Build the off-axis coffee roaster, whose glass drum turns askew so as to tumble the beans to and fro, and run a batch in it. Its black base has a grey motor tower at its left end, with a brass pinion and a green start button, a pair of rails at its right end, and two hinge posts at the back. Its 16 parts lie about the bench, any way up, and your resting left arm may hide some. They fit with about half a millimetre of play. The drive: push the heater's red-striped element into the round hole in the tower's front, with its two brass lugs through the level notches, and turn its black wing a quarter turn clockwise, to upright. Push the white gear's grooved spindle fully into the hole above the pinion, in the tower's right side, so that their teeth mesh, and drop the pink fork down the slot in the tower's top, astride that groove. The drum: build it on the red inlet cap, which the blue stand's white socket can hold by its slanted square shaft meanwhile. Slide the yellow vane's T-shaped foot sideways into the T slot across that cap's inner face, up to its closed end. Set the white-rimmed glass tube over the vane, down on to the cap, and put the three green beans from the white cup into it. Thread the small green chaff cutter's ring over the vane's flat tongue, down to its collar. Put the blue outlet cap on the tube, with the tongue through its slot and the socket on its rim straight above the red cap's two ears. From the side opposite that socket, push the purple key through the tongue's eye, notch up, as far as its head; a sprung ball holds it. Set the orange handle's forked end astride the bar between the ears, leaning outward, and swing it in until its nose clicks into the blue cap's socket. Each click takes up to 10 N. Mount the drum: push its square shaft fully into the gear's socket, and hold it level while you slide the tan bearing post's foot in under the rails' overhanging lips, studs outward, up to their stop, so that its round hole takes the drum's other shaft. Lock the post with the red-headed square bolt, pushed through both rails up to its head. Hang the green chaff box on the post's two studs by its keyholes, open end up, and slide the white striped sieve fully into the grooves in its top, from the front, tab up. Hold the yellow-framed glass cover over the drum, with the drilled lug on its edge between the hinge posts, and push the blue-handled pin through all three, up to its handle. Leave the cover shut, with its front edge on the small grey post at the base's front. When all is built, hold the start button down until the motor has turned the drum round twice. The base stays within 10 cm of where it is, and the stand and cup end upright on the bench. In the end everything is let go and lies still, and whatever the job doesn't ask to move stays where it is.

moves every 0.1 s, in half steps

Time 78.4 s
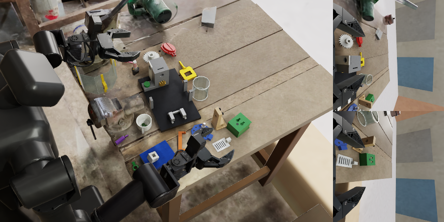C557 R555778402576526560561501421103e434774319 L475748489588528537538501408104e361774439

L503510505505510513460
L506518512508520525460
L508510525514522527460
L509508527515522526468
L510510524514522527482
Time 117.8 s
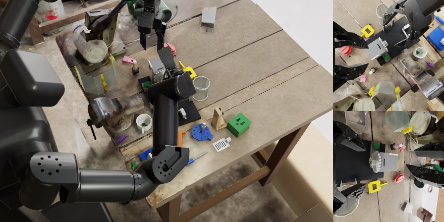C557 R504781468490577563592483535091e490732348 L485760491497599490402499518045e404682489

R529512478e512488483 L483518515503474501500
R506504495 L480524519504468503500
L479526520504466504500
L480524519504466503500
L480524519504464503500
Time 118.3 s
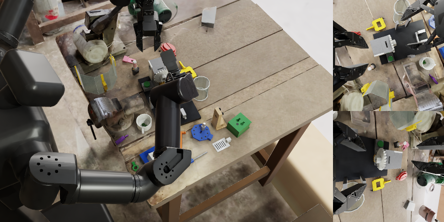C557 R506782467491578562592482535091e491731346 L481766496498600493401497487046e399681492

L479524520504464503500
L480524517505466502500
L480522517505466502500
L480522517504466503500e494514505
L480522519504466503500e496516506
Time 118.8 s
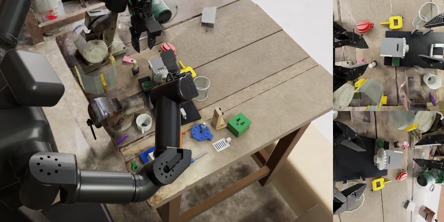C557 R506782467492578562592482535091e491731346 L476771502498600497411497455046e396682493

L481528516504466503500
L480528514504466504500
L481528516504464503500
L480528514504466503500
L479528515502466504500
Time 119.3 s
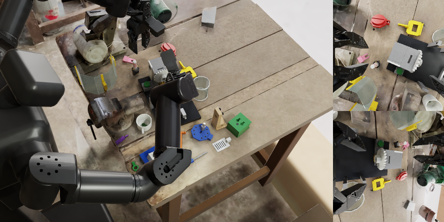C557 R506782467492578562592482535091e491730346 L470777507496600500430497428046e397685493

L481530516502466504500
L482534518504464504500
Re506490499 L481536516504464504500
Re506488499 L482542514504466503500
L483542515504468503500e510542502
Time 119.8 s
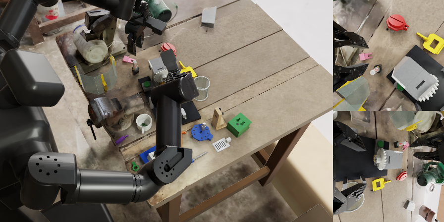C557 R506782467491578562592482535091e492729346 L466785513493600502457499410046e400690493

L488530506501480502500
L493530499498488501500
L492530502499490503500
L493530504501492502500
L496524500500494500500
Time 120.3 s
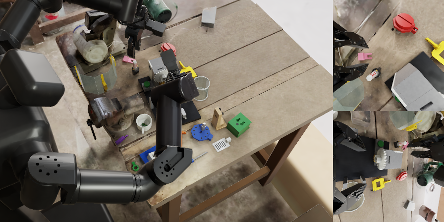C557 R506782467492578562592482535091e492729346 L464792514492600502467500406046e401696493

L496520500
L495518503501496502500
L495518503501494502500
L496518500
L497516499500496500500
